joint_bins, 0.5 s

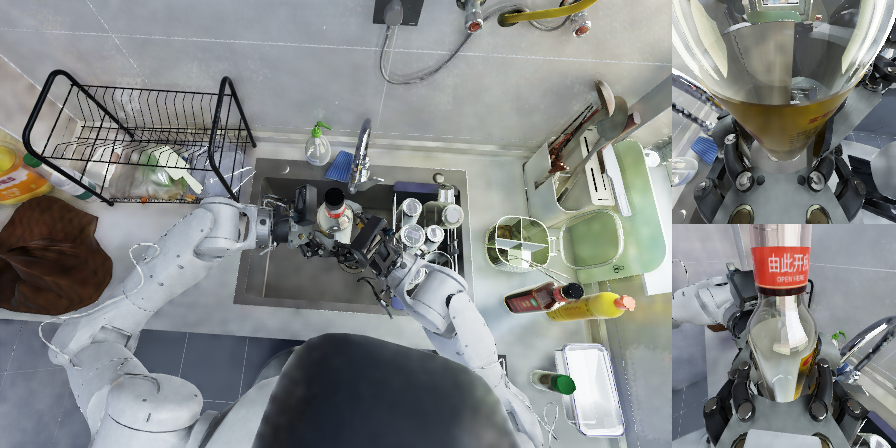R joints -56 -68 50 -119 -44 -13 31, 388 111 322, 35 93 4, 93 -35 -1, 69. L joints 71 -38 -74 -119 25 -37 -29, 388 84 262, 31 -92 -23, -95 -32 -1, 86. Camera 185 38 931, 31 9 -95, 28 -96 0

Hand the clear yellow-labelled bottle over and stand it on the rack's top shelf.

128 127 128 129 128 128 128 59 128 129 128 128 127 128 127 67
